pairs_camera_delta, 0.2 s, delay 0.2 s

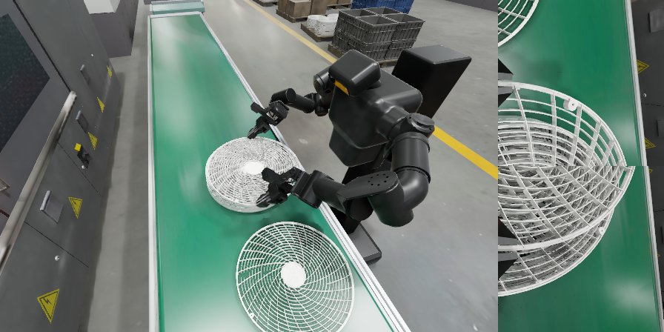R 8 -171 1269, -69 54 48, -9 -72 69, 7. L 48 157 954, -69 55 48, -9 -72 69, 7. Camera 973, 0 -69 -72

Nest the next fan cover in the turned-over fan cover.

R: position x=+6 y=+19 z=-17 rotation rx=+0.1 ry=-0.2 rz=-0.8 grip=-7 | L: position x=+12 y=+18 z=-17 rotation rx=-0.1 ry=-0.4 rz=-0.4 grip=-7
